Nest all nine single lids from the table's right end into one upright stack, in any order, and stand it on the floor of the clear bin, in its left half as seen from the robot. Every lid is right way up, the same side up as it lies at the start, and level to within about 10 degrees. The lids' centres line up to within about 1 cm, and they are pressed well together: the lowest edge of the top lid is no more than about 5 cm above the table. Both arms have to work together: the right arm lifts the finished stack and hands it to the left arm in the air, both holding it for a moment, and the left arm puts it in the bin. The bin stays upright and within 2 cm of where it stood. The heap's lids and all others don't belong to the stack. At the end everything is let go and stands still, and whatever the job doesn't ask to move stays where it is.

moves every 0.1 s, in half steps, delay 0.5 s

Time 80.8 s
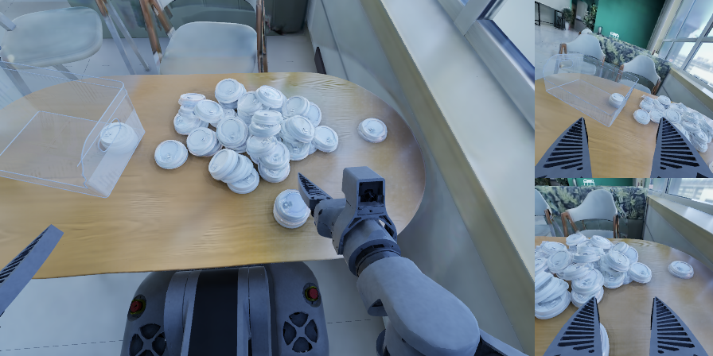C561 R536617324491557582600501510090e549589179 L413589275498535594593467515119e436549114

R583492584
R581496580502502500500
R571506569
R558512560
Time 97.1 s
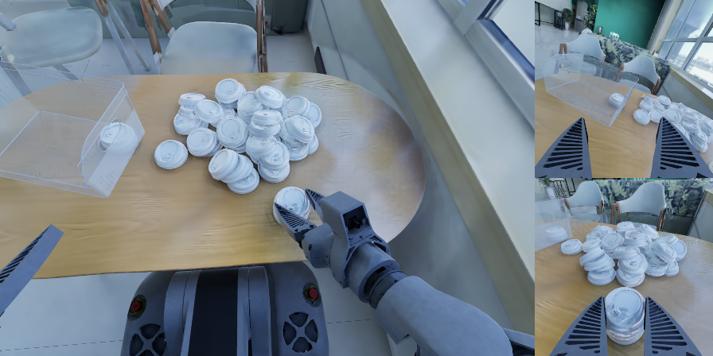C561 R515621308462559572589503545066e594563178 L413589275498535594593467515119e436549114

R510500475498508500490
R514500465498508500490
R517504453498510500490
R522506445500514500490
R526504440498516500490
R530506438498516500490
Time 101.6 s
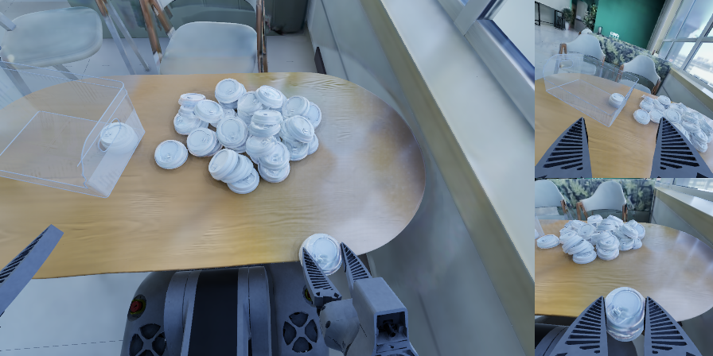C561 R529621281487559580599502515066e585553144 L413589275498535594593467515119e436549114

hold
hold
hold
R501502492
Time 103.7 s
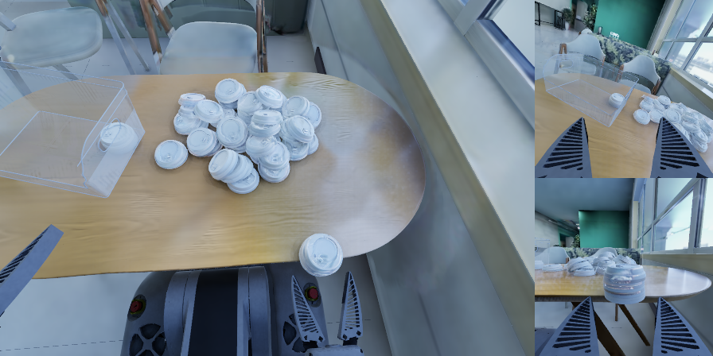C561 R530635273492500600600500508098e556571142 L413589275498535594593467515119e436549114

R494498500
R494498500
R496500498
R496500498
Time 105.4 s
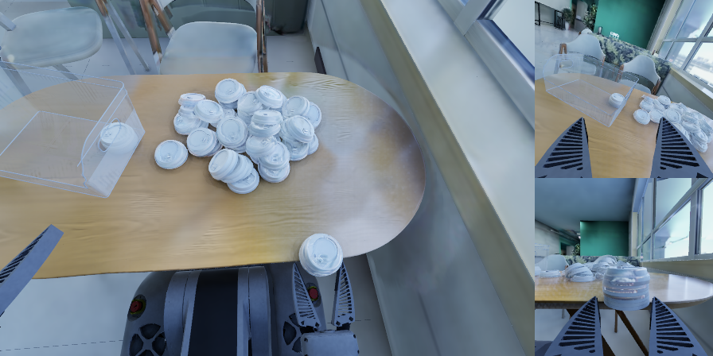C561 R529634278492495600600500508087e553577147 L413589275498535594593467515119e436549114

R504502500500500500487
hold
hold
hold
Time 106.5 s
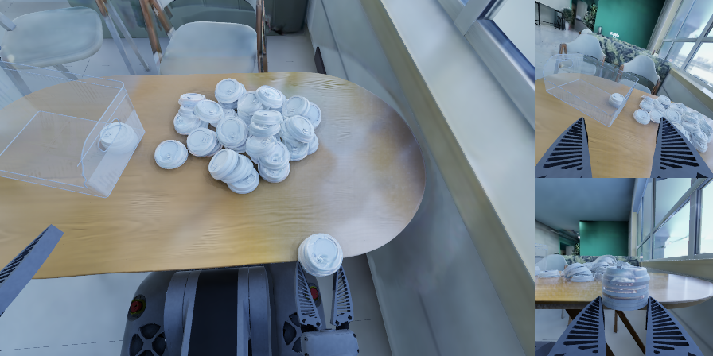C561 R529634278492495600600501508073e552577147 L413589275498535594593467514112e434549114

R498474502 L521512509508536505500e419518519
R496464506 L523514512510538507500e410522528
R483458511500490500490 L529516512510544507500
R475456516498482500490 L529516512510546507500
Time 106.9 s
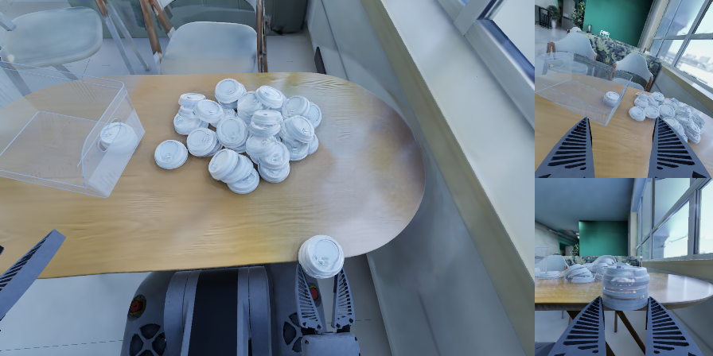C561 R529633277492495600600501508073e553575145 L415591276510533594595469501106e423550114

R460454521500472498490 L527514514511546509500
R446456522500466498490 L527514514513548509500
R434458524502458498490 L527516514513550509500
R424460521502452498490 L525518516511548511500
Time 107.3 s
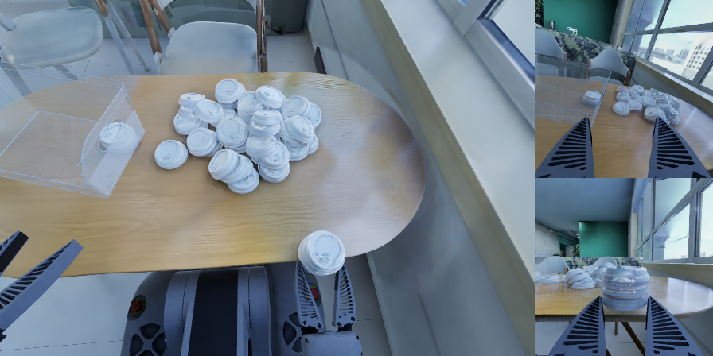C561 R527626278490495599599502510073e558572143 L420595277534529589592472473106e407554119

R414462520502446498490 L525516516511548509500
R407466518502442498490 L525514516513548509500
R405470516504440498490 L523512518513544509500
R405472514504438498490e534514596 L521510517513540509500e434488614
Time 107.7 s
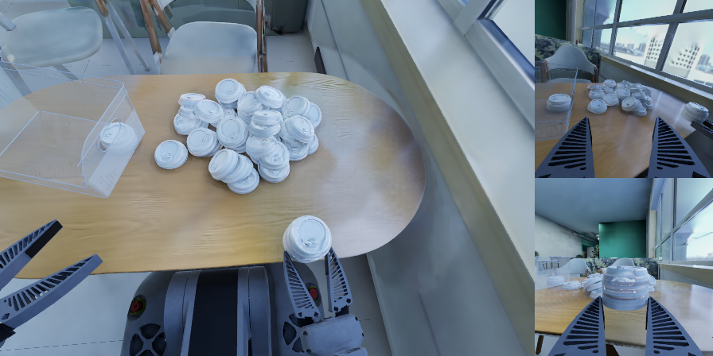C561 R517618283467496594594502533073e571568148 L427600279562525574578479441106e390560133

R409474514504440498490 L519508517511536509500e438476610
R409478512504440498490 L517508515511536509500
R413480514506442498490 L517504517510530507500
R416478520506446500490 L514500523510524507500e474482586
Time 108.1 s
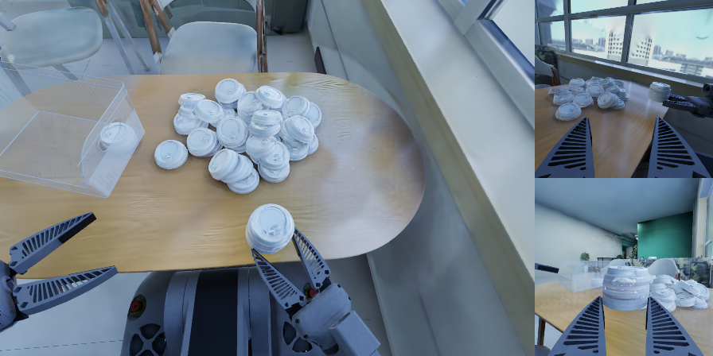C561 R498613285433496574574503567073e584568163 L435605280583524550554487417106e375563153

R421478519506450500490 L517500517508518505500e475474570
R425478519506454500490 L509498519508512505500
R431482517504460502490 L509496515506506502500
R435482518504466502490 L511498513e486480525
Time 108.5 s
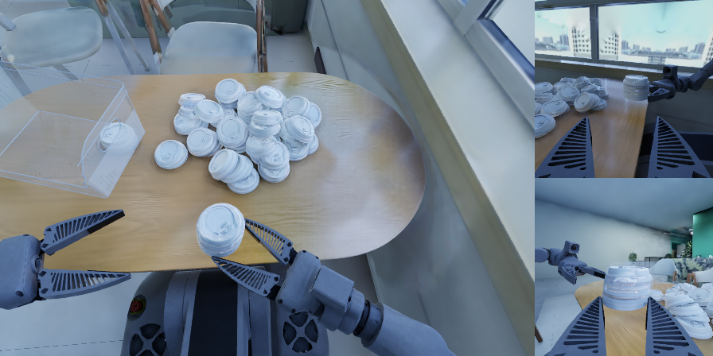C561 R478611283407497537537503593073e585573183 L441608281592525529532494405106e367562173

R445484516504474502490 L512500507e482472523
R453488513504480500490 L501496508
R468494506502488500490 L500494506
R478496502 L502494504e489478515
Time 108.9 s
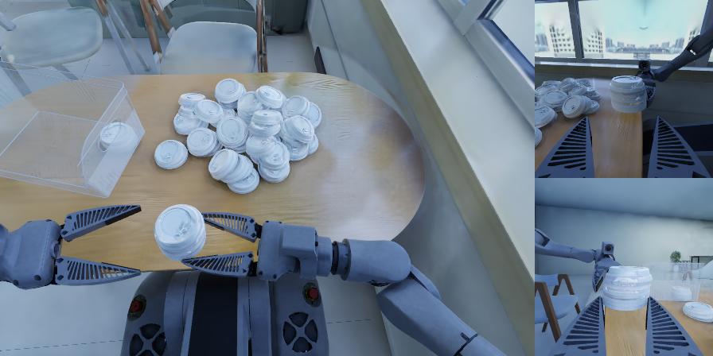C561 R463610283400496503503502600073e575580204 L445610284594526521522498403106e364559184

R488500497e503494510 L500494502e489478515
R494502498e509494509 L492494505
R504496506 L496494506
R502496504 L498494504
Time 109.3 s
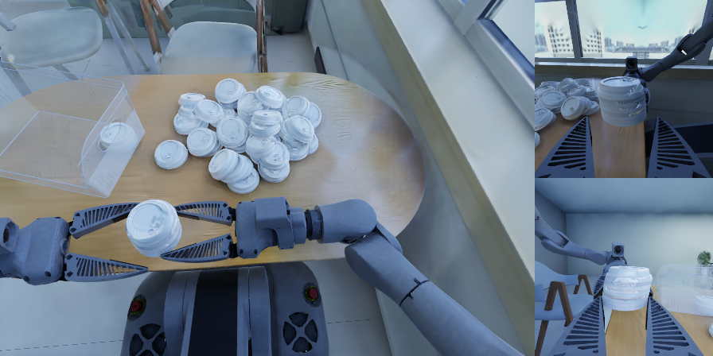C561 R454608285401495489489501599073e564583217 L447610284594527521522499402106e362556187

L498496502
hold
hold
hold
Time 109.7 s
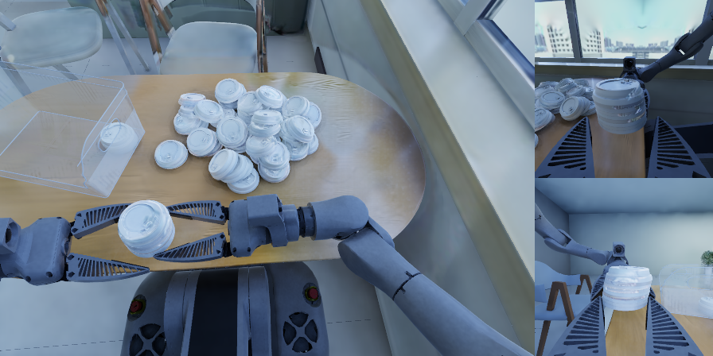C561 R453609285401496488488502599073e564582219 L447610284594527521522499402106e361554188

hold
hold
L500498500500502500484
L500496498500502500484
L500498500498500500494
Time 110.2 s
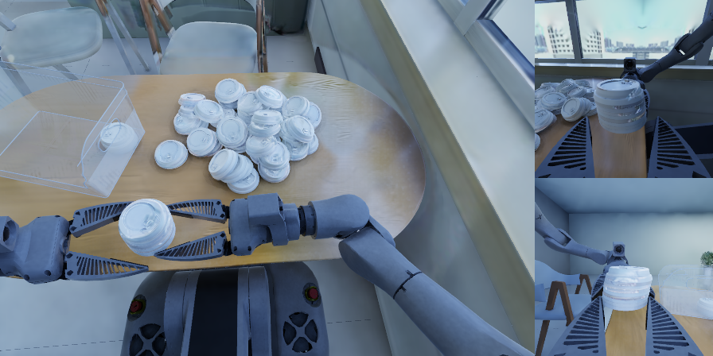C561 R453608285401496488488501599073e564582220 L447610285594526521522499402106e361554188

Le494486506
L500502498500500500475e494488506
L500500498502500500475
L500500500500500500489
L502502500500500500491
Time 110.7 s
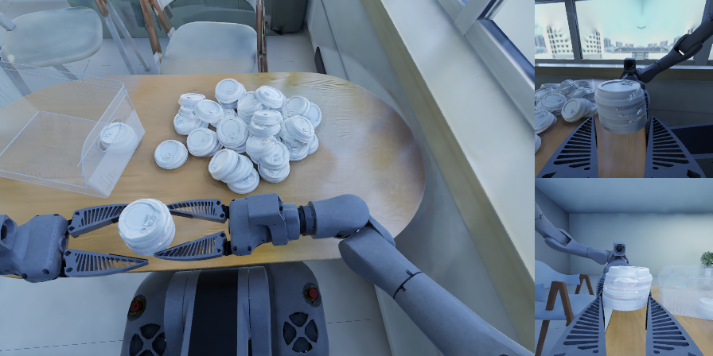C561 R453608285401496488488501599073e564582220 L447609285594526520521499402089e361553188

L502502500500500500491
L500502500500500500491
L500500500
hold
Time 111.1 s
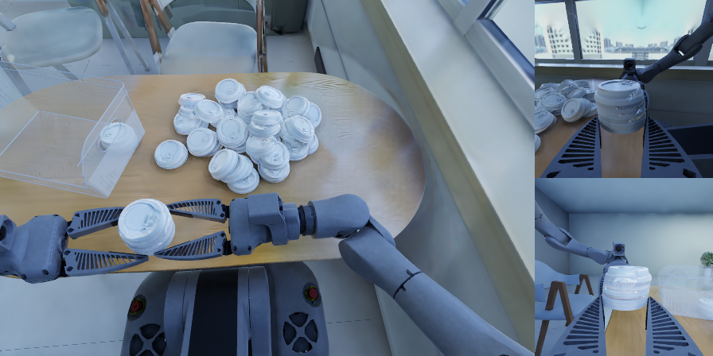C561 R453608285401496488488501599072e564582220 L447609285594526521522499402075e360552189

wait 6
R500502498500500500530
R500502498500500500530
R500502498500500500520
hold
hold
hold
hold
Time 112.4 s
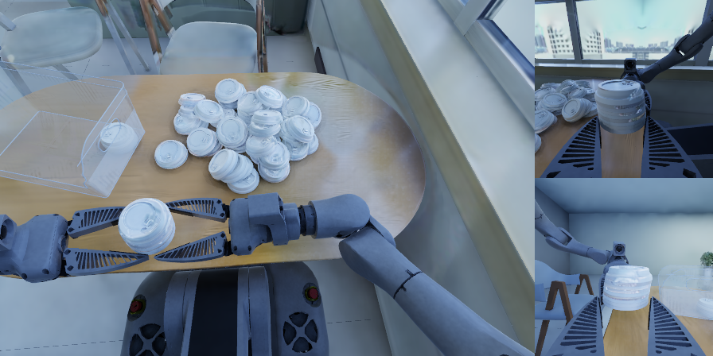C561 R453608285401496488488501599098e564582220 L447609285594526521522499402075e360552189

hold
R502500500
R514498501 L492500499500498500490
R526496504 L486500499500494500490e488472501
R540490509500504498500e542482497 L466500500498488502490e481458491
R547490509500508498500e557476488 L450504495498488504490
R555488512500514494500 L436506494496482504490
R557488512501520490500 L424506495496476504490
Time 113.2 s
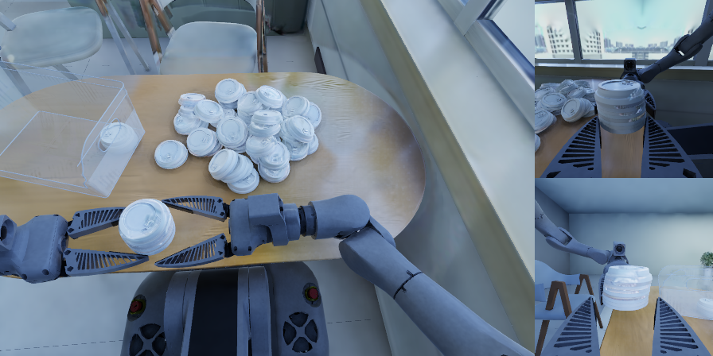C561 R454609284401496487487501599101e565581219 L447609285594526521522499402075e359551188

R560494506499524488500 L414510492494474504490
R560498502497524488500 L406512494492472501490
R554502498497522488500 L396512501492470503490
R548502499497522490500 L389514507492466503490
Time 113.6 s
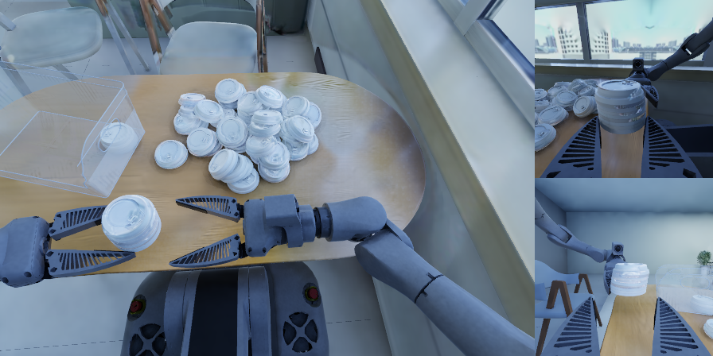C561 R462607286400497493493500600101e574577216 L437607286591527531533499405075e357544185

R534502498497516492500 L385514516492464503490e506494442
R522500498498510494500 L378514522490462501490e508502446
R512498501498506498500 L375508538492462501490
R506500500 L377506546494462504490
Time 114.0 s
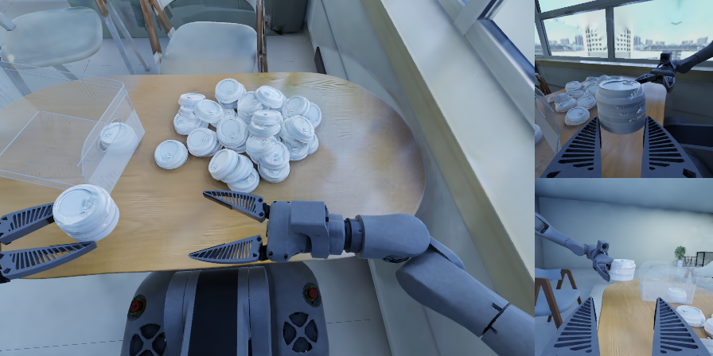C561 R473605288401505511511500599101e589569207 L417605289582529549551499414075e355536175

R504496504 L380502560494462504490
R502496504 L385502568494462502490
R502496504e494508494 L394498583496464504490
R502496504e494508494 L406494592498468504490
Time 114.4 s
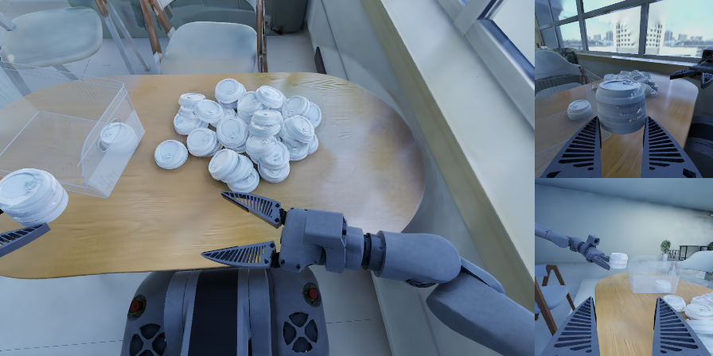C561 R477605288402510519519501598101e596562202 L393604295566532568572497431075e355534167

R498508494 L425500599498472504490e497518550
L435498608498472504490e500524558
L454496611500476502490
L470498610502480502490
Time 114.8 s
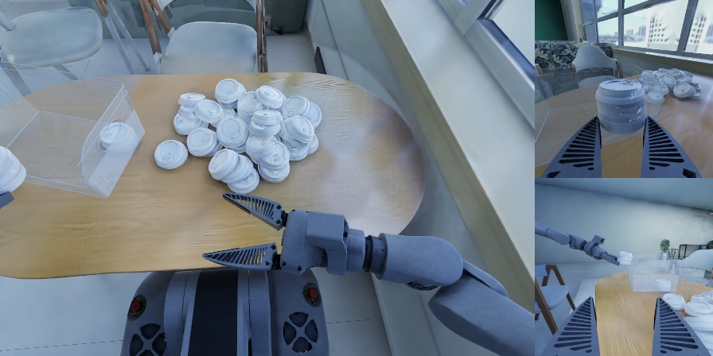C561 R478604289402509520520500598101e596562201 L369604309545536582588497453074e355534169

L481498601504484502490
L490500592504488502490
L497508572502494502490
L500508560
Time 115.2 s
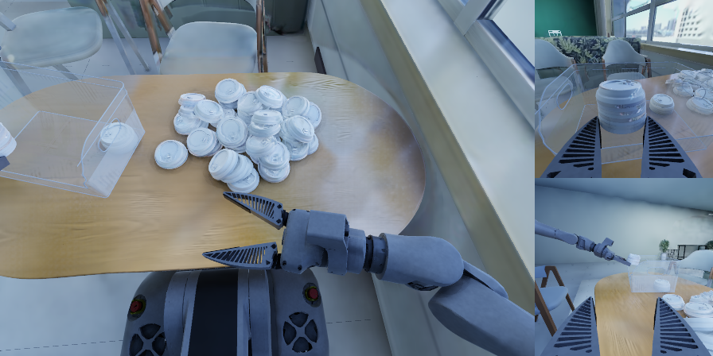C561 R478605288402509519519502598101e596563200 L357609328528540587596497471074e355537179

L499506540
L500504526
L501504510e508516507
hold
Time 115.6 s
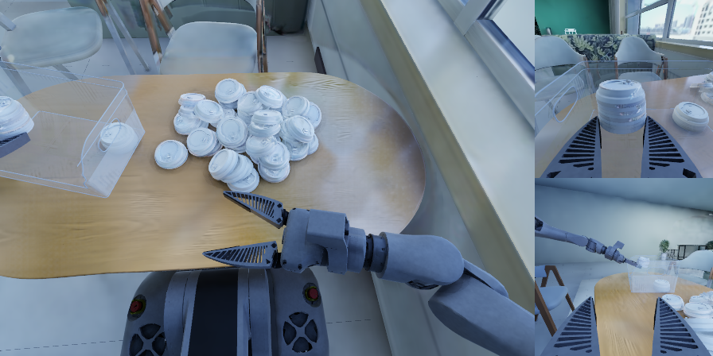C561 R478605288402509519519501598101e595563200 L356613345520541589598499479074e357543191

L500506498
L500508498
L498506498
L500504498
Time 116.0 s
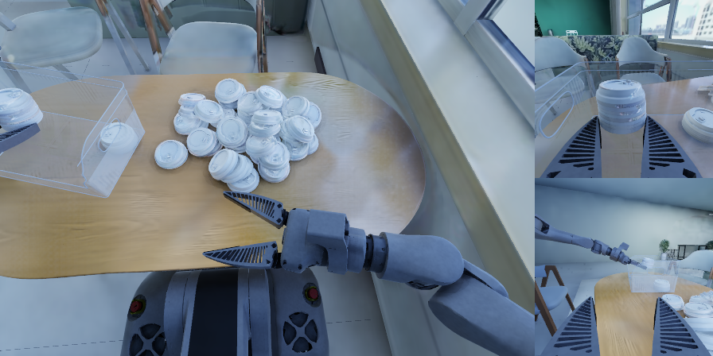C561 R478605288402509519519501598101e595563200 L356614351520539590598499479074e358547197

hold
hold
hold
hold
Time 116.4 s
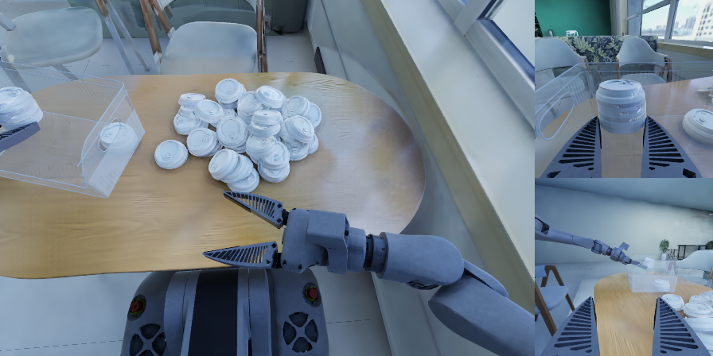C561 R478605288402509519519501598101e595563200 L356615351520540590598499479074e359548197

L502506504498500500490
L503512510494500502490
L505520518488500501490
L502522526486500503490
L502524530484500505490
L504524532484500505490
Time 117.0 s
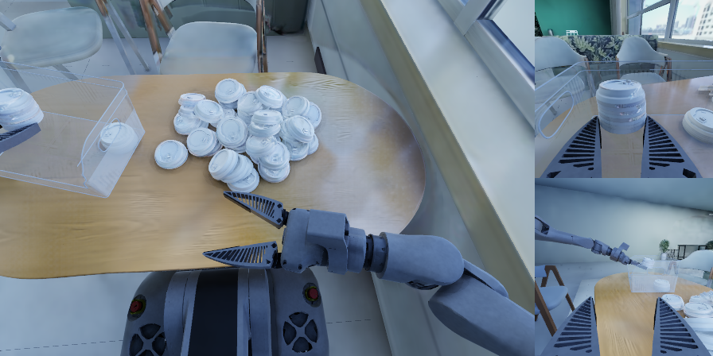C561 R478605288402509519519501598101e595563200 L356615350520540589598499479074e359548198

L502522530486500503490
L502520526488500501490
L501516518494500502490
L499512514
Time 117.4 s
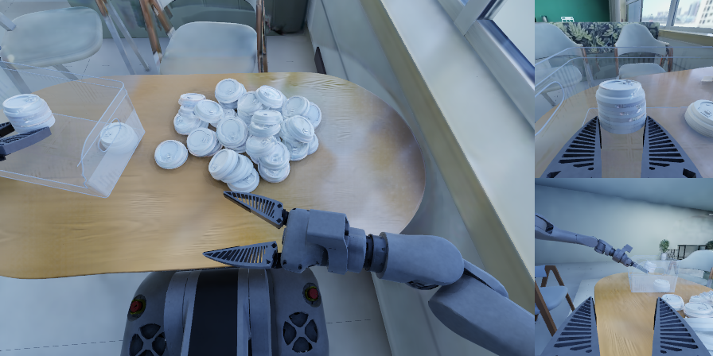C561 R478605288402509519519501598101e595563200 L358623353519551584598499479074e360547204

L500510506
L500508502
L500508500
L500506498
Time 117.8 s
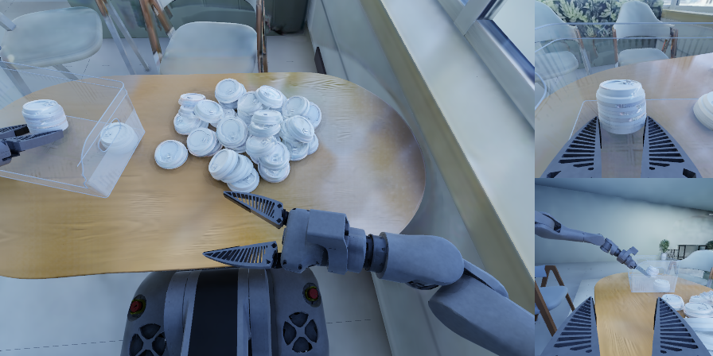C561 R478605288402509519519501598101e595563200 L358628357518559579598499478074e362547212

L500506496
L500506496
L498506498
L498506498
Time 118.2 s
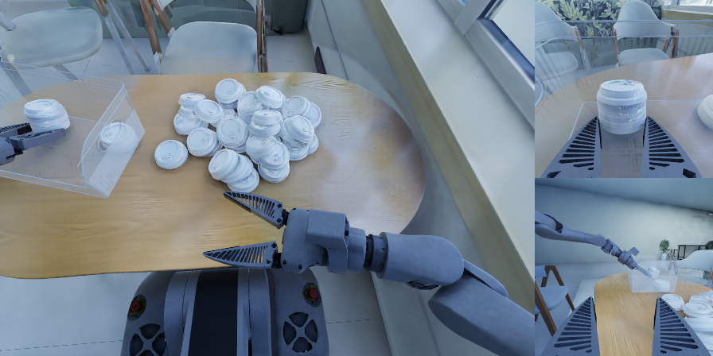C561 R478605288402509519519501598101e595563200 L358629359518558579598499478074e363547214

L498506498
L498504498
L498504498498500500522
L498504498498500500522
L500500500500500500514
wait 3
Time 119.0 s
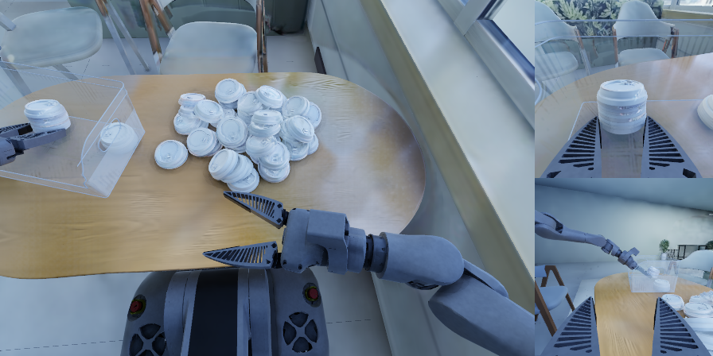C561 R478605288402509519519501598101e595563200 L358630358518559579598499478081e363547214

hold
L498490494
L497482486
L490472469
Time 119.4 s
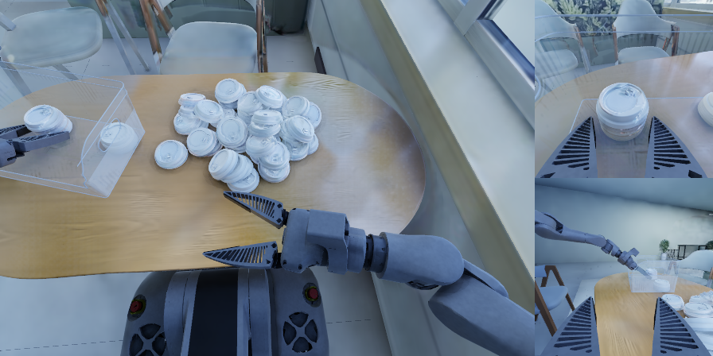C561 R478605288402509519519501598101e595563200 L358630358518559579598499478094e362547213

L489464457
L488456447
L486452441
L486450441
L488452441
L492458445
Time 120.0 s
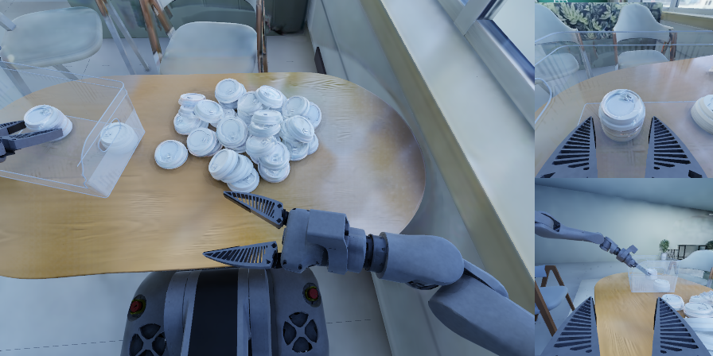C561 R478605288402509519519501598101e595563200 L358622354519558580598499478094e359544208

L493466449494502502500e493480457
L497482462494500502500e498500468
L502498472
L503506484
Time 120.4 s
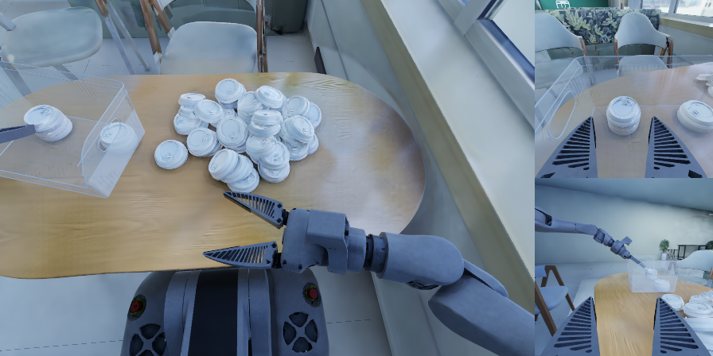C561 R478605288402509519519501598101e595563200 L355608345519557580598498479094e355536197

L503506492
L502504496
hold
hold
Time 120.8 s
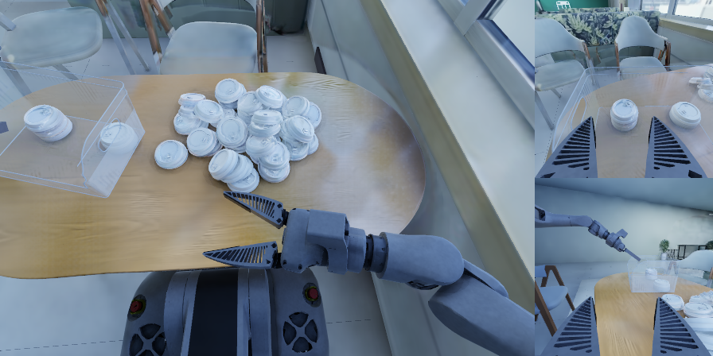C561 R478605288402509519519501598101e595563200 L354600338518558579598499478094e353532190

hold
hold
hold
hold
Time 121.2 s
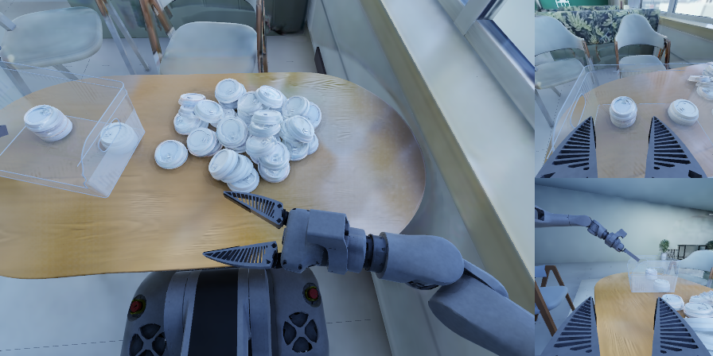C561 R478605288402509519519501598101e595563200 L354601338518559579598499478094e353532189

hold
hold
hold
hold
hold
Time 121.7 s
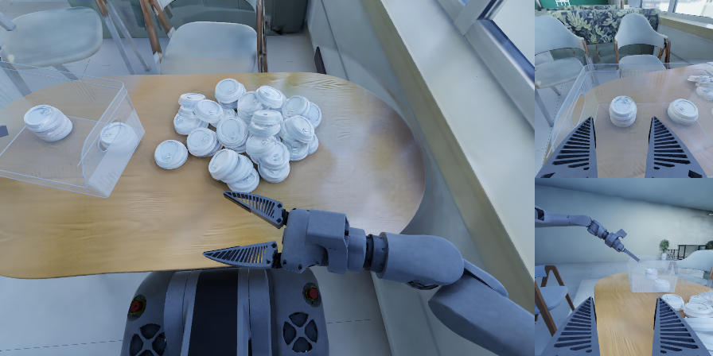C561 R478605288402509519519501598101e595563200 L354601337518559579598499478094e353532189

hold
hold
hold
hold
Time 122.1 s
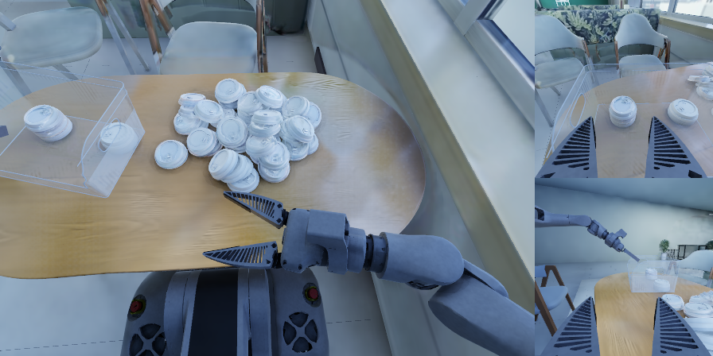C561 R478605288402509519519501598101e595563200 L354601337518559579598499479094e353532189

done
